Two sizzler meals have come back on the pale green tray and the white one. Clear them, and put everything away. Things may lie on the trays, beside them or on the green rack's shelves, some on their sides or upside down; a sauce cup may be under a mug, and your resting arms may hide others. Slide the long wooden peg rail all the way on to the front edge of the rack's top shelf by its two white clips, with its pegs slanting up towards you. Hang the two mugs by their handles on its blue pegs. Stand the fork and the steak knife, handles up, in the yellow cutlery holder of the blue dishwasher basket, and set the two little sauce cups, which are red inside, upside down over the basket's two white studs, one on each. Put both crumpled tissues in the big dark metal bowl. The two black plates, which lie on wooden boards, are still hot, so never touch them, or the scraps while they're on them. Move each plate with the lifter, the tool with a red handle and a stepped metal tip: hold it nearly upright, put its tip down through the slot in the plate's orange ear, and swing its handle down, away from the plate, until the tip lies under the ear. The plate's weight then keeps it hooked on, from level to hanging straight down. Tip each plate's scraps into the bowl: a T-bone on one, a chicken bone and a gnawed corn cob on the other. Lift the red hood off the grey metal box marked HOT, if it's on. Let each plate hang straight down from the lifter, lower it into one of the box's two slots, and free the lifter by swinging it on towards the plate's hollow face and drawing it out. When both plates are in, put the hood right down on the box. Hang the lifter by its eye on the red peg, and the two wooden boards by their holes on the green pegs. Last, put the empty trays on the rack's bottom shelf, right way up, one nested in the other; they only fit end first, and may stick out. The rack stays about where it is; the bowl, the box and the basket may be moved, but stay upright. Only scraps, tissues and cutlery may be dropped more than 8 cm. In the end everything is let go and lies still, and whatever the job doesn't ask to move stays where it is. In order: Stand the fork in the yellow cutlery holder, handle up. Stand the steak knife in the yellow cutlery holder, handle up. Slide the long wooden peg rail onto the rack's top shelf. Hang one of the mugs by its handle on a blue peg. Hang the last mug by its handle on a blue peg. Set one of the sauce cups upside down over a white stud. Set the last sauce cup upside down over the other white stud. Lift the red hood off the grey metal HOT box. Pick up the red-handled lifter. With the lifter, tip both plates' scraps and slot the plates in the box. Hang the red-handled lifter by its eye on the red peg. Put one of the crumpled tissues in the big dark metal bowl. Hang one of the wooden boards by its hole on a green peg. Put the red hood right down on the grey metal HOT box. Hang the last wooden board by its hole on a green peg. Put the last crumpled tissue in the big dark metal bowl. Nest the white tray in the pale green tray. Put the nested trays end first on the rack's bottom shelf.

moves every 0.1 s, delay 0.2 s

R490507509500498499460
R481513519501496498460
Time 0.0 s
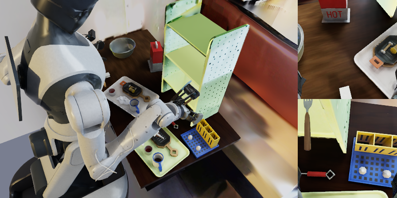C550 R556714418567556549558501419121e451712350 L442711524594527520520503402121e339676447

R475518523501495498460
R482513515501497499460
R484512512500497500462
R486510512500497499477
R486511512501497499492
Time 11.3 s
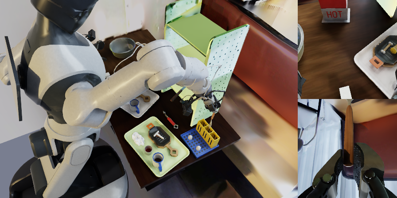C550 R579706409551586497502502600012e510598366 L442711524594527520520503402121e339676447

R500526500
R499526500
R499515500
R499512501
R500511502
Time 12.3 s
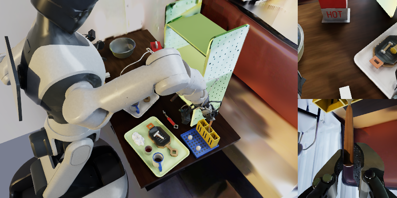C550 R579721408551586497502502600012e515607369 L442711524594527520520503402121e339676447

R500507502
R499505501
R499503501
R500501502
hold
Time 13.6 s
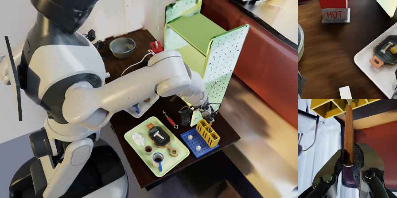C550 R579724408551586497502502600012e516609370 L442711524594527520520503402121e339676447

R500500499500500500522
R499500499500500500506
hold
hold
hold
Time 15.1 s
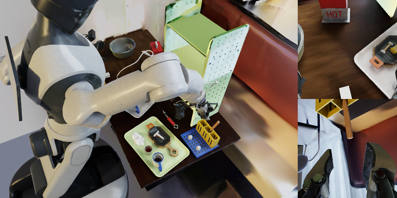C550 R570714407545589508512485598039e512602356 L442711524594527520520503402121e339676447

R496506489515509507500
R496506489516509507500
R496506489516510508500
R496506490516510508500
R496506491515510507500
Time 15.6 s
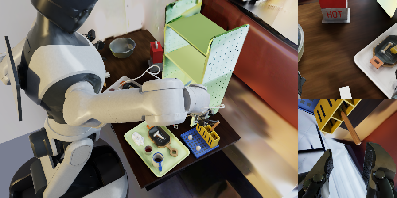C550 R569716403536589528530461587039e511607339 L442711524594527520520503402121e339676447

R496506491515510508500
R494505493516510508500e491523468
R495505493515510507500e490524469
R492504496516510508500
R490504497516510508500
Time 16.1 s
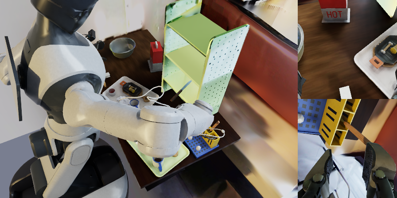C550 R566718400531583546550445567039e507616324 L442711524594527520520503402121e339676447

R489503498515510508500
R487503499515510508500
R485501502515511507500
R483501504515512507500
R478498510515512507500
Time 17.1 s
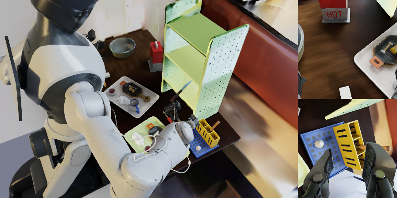C550 R550718405538560571580440507039e492640303 L442711524594527520520503402121e339676447

R475504520515510508500
R474507520515509509500
R477508519516510508500
R477508520516510508500
R478509520516509509500
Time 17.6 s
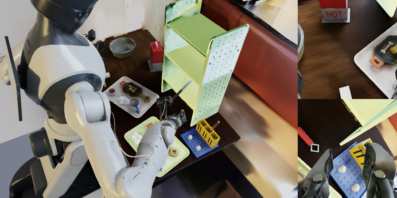C550 R539719415546545577585452478039e485655300 L442711524594527520520503402121e339676447

R480508521517509509500
R483508520517509509500
R483510520516509509500
R485510521515509508500
R487510522514508508500
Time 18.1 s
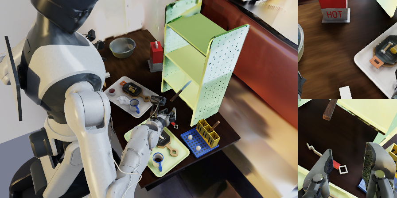C550 R530723425553529579584474453039e472678304 L442711524594527520520503402121e339676447

R492507515510505506500
R498505513506504504500
R501505513505503502500
R501504513504502502500
R501504511503502502500
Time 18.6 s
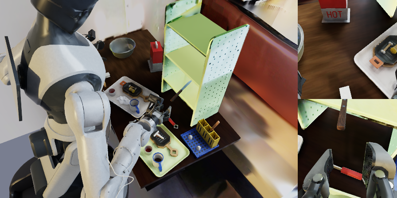C550 R526726433559521578580492441040e463691311 L442711524594527520520503402121e339676447

R500502509503501502500
R500503508503501501500
R501502508502501501500
R500503508502501501500
R500502507502501501500
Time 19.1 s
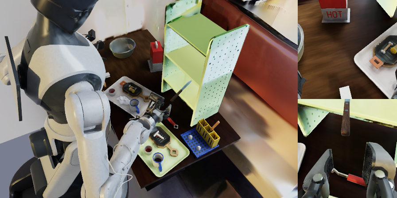C550 R527728437561518577579497438040e461696316 L442711524594527520520503402121e339676447

R500502504
R500500502
hold
hold
R509503512
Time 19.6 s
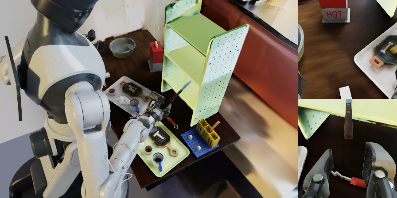C550 R527728439562518577578499437040e461698320 L442711524594527520520503402121e339676447

R518505524
R520503526
R515501521
R512502517
R508502512
R505501508
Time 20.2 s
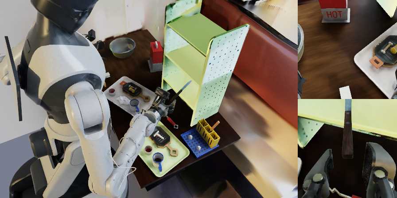C550 R534730448562518576578499437040e464703328 L442711524594527520520503402121e339676447

R501501504500500500460
R500501502500500500460
R499501501500500500474
R499501500500500500486
R499501500500500500486
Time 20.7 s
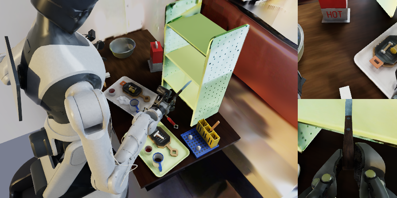C550 R536731451562517576578499437015e465705331 L442711524594527520520503402121e339676447

R499501500500500500486
R499496500
R499491500
R491483490
R483478478
R482484477
R487491483
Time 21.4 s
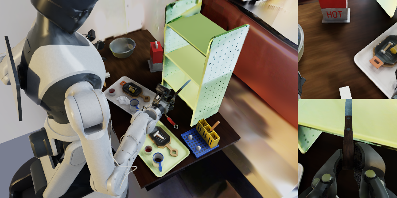C550 R534726448562517576577500437015e464703328 L442711524594527520520503402121e339676447

R491494488
R493494490
R494495492
R496496493
R496496494
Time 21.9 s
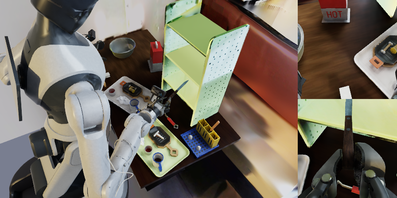C550 R528722441562518576578499437015e462698320 L442711524594527520520503402121e339676447

R496496494
R496496495
R497497496
R499498497
R500499498
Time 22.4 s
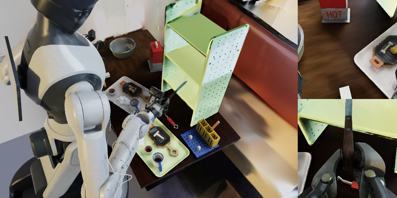C550 R526720439562518576578499437015e461696317 L442711524594527520520503402121e339676447

hold
hold
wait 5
R498493487497497501490 L498504500502503504460
R497486474494495501490 L495509501505507509460
R497484471492494500490 L494510502506508510460e481484529
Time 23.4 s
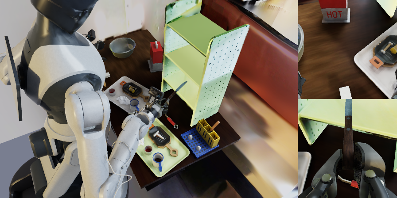C550 R526719437562518577578500437015e461694315 L442711523594528519519504402114e338675448

R504488472489492500490 L493511503506508511460e479479534
R512489470486490501490 L492515499506510513460
R512492478490493500490 L494510501505507509472
R510492479490493500490 L496511502505506508488e491486524
R511494473489492503490 L496516502507507510500e490484529
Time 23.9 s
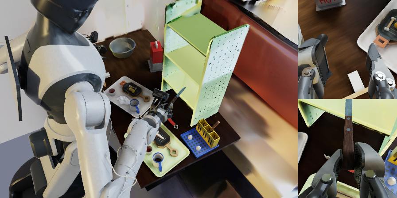C550 R528713424551532580585493448015e470674301 L439717524590543510503516401041e332669460

R513492473489493501490e496472489 L496517500506508510500
R512495470489495503490e479496492 L498522502506507508500
R514494466490496505490 L500528503507506508500
R519491463490497504490 L502530503507505508500e502501523
R514495476494499502490 L502518501504503505500e500498518
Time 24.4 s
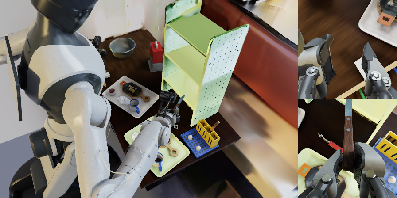C550 R532709412538549579592490462015e470660295 L437726526583556505488527404034e329666471

R513494477495499503490 L499515501503504506500
R511495470492496506490 L498517505505506509500
R518492463491497504490 L498519506507506510500
R513495476495499502490 L500511503504504505500
R513494478494499503490 L497507503503504506500
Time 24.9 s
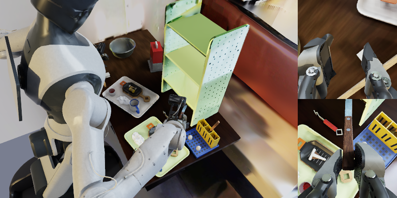C550 R538706397527562573595493470015e466660294 L437736528575566505476534409034e330666479

R514494471490497506490 L494507505504506510500
R520490468489498505490 L494505506505507510500
R523488473486500505490 L493503508506509511500
R526486477483501505490 L489503510506510514500e503480534
R529484488482502505490 L488501511507511516500e505474538
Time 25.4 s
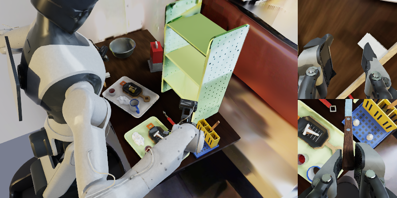C550 R544702384518575563597498474015e472656295 L434740530564577503462535415034e331664487

R529483496482505504490 L487500509506511516500
R528483506483506503490 L488498509506511516500
R527484511483507502490 L488497510506511515500e512473534
R526485516483508502490 L488496510505511515500e514469535
R525485520483508502490 L485497509505512517500
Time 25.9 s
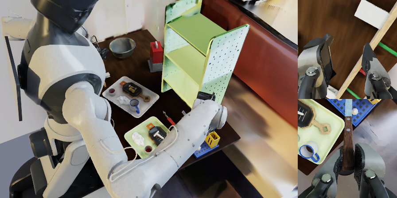C550 R557696380514592536594499466015e492642303 L427741535540592502438529428034e334655503

R525488522483509503490 L486497510506512516500
R524492522483509503490e534455558 L487497511506511515500
R515497513490505502490e518467538 L493499506503506508500e511484516
R514503508491504500490 L494500505502506507500e511485515
R514510508491506501490 L489502505503507510500
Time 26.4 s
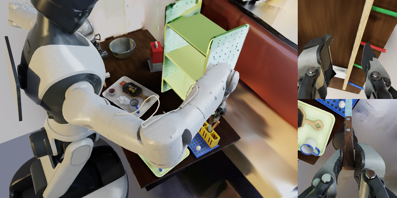C550 R568691390512599508588493453015e511624325 L420739540515599506419516444034e341645516

R512513509491505502490 L492501506503506509500
R508509505494504501490e507488526 L495501504502504505500
R503504501497502500490e501486515 L496504505502504504500
R503499497 L495507504501504505500
R503498498 L495508503501503505500
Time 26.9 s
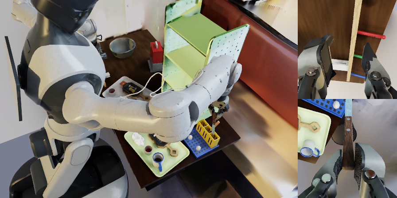C550 R573695394510599496585490448015e516618338 L417740542504599510413508452034e346641521

R502499498 L495507503501503504500
R501499498e497490504 L496506502501502503500
R501499498e497488506 L496506502501502503500
R502497497 L496506502501502503500
R502498498 L496506503501502503500
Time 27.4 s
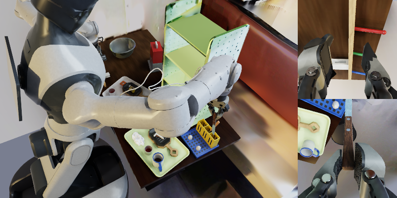C550 R573695394510599495584489447015e515615340 L415743544497599512410503457034e349640525

R501499499 L498504502
L499501500
R501499498
R501499498
R501499498
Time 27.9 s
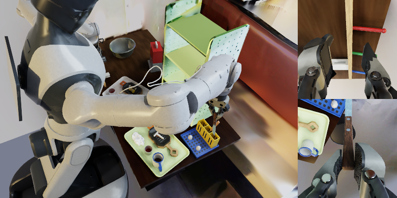C550 R573694394510599495584488447015e515613341 L414745545495599513409500459034e352640526

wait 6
R501507502503500498490
R502513503506500496490
R502522502504500498490
R503526502
R503526501
R502515500
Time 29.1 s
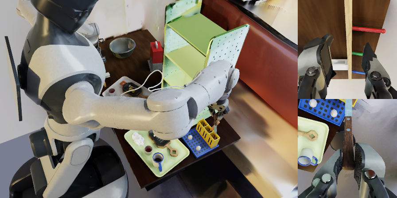C550 R575700395514599501584488447015e515615338 L414745545494599513409500459034e351640526

R501512501
R502512502
R502513501
R502511500
R502509501
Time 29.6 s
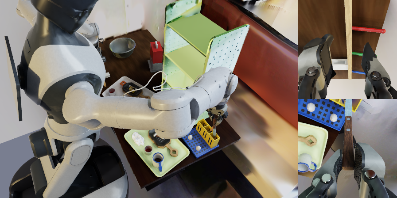C550 R576707396514599500584488447015e517618341 L414745545494599513409500459034e351640526

R502508501
R502508501
R502508501
R502506501
R501504501
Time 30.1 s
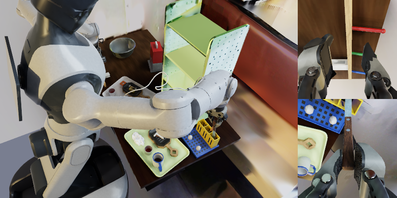C550 R576711396514599500584488447015e518620342 L414745545494599513409500459034e351640526

R501502501
hold
hold
hold
R501500501500500500526 L499515502
R501500501500500500526 L497530503
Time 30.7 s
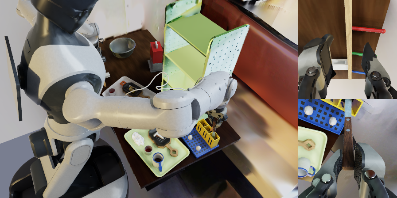C550 R577712396514599500584488447015e518620342 L414745545494599513409500459034e352640527

R500500500500500500521 L494532503500500502500
R498491500500499500505 L495524502
R496481500 L497519503
R496474501 L498514502
R496473502 L498509501
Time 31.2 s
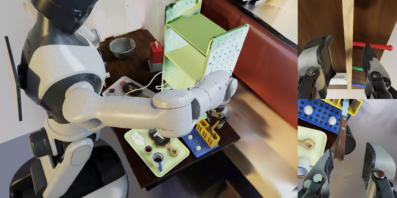C550 R577712396514599500584488447039e518620343 L413756546495599513409500458034e360638532

R498483502 L499504500500500500465
R499494501 L499502501500500500465
L500501501500500500479
L500500501500500500490
L500500501500500500490
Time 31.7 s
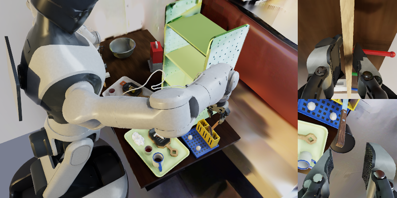C550 R576703396514599500584488447039e516616341 L413760546494599512409500458010e364638534

L500500501500500500490
L500496501
L500491501
L502486502
L504484502
L504486502e483508490
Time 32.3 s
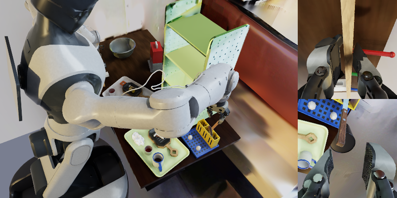C550 R576703396514599500584488447039e516616340 L412758546493599512409499458010e361638533

L504488502e486508491
L504490501
L503492501
L503493502
Re500496504 L503492502
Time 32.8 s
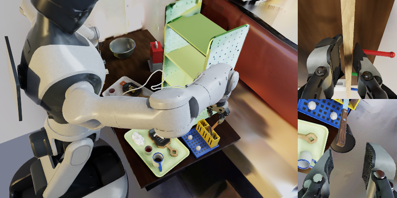C550 R575703396514599500584488447039e516616340 L412752546493599512409499458010e354641528

Re500495504 L502492502
L502494501
L502497501
L502498501e503497502
L502499501e503496502
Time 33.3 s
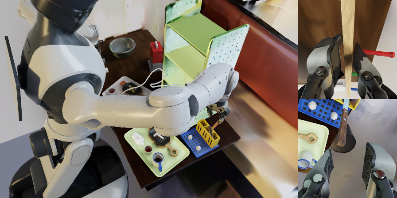C550 R575702396514599500584488447039e516615341 L412749546494599512409499458010e352641527

hold
hold
L502499501
L502499501
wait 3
R496496494501496498516 L511490495500496499490
R491492488502491496516 L521481489500492498490
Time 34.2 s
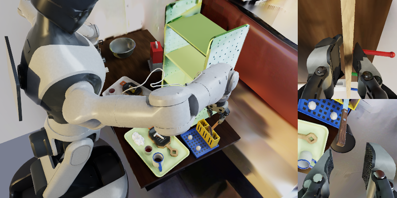C550 R575703396514599500584488447039e515615340 L412749546494599512409500458010e353641527

R488490486503491495510 L527477489501492496490
R488496486504491495500 L529486487501491495490
R489501485504490495500 L532494485500489495490
R488505484504490495500 L532498483499489497490
R492503491503494497500 L518499490500494499490
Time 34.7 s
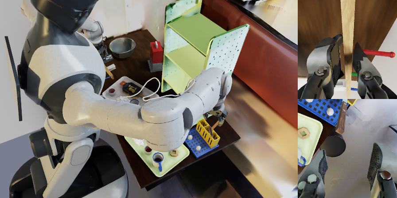C550 R571700390522597506590482461055e510615329 L424741540498599512418505443010e357640530

R492503494503494498500 L518499490500494498490
R491503494503491495500 L525499486499489497490
R488506492504490495500 L529497483499490497490
R486505497505490495500 L529494484499489498490
R486505500506490494500 L530492484498487499490
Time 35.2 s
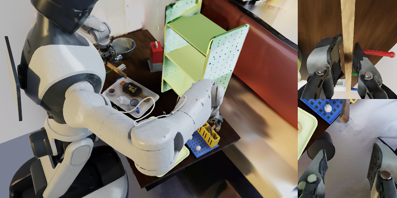C550 R567702386528595515594476475055e503622316 L437741533501599510430508429010e370635537

R487504502506490495500 L527491487499489499490
R486505505506491495500 L523484489498489501490
R485504508506490493500 L521477489497487503490
R485504508506491495500 L520477493499489502490
R486503511506491496500 L519476492499490502490
